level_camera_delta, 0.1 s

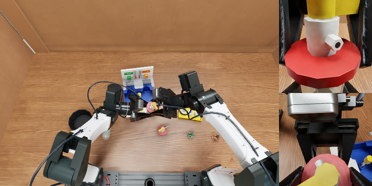R 53 673 284, -82 57 5, 6 -1 100, 52. L 46 721 286, 99 16 -4, -5 5 -100, 39. Camera 923, -1 89 46, 100 1 0

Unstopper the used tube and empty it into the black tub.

R507467504505499504487 L499506501499498501490
